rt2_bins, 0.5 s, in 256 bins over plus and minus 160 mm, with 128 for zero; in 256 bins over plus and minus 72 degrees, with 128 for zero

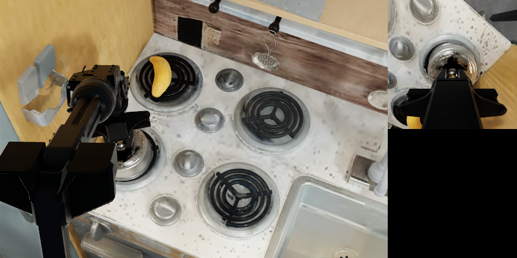R 337 150 72, -1 -1 -100, -62 79 0, 18. Camera -28 -149 864, 47 22 -86, 43 -90 0

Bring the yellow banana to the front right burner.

0 133 127 139 129 127 127 78
